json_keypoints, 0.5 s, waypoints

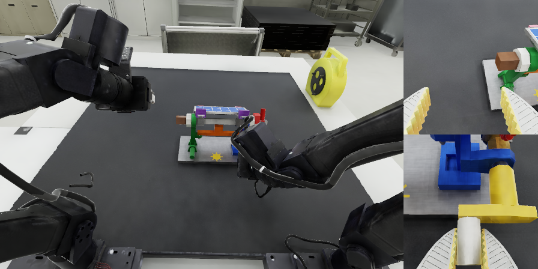R 262 -107 73, 76 2 -65, 3 -100 0, 14. L 274 182 251, 76 -14 -63, -10 -99 10, 49. Camera -155 38 522, 76 -1 -65, 2 -100 4
{"right": {"points": [171.0, -109.7, 151.2, 261.3, -90.0, 72.8, 262.3, -124.2, 72.8]}, "left": {"points": [182.9, 199.0, 326.6, 271.1, 148.1, 254.3, 277.8, 216.7, 247.4]}}

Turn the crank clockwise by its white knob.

{"right": {"points": [175.7, -135.1, 174.6, 269.8, -120.3, 100.1, 269.8, -149.9, 100.1]}, "left": {"points": [183.0, 198.9, 326.6, 271.1, 147.8, 254.2, 277.9, 217.2, 247.3]}}
